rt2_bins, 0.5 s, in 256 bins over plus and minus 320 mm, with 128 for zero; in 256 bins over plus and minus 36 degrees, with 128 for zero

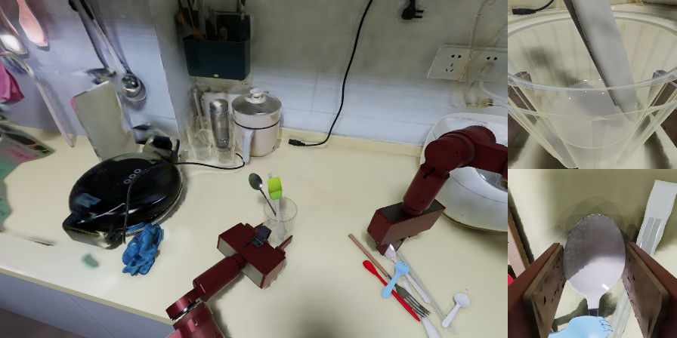R 738 -325 23, 1 -1 -100, 31 -95 1, 32. L 777 -53 24, 72 -65 -26, -67 -74 -1, 66. Base. Camera 396 3 550, 77 1 -63, 1 -100 0

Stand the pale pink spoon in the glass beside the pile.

0 135 131 137 141 98 127 255 128 128 128 128 128 128 81 128 128 129
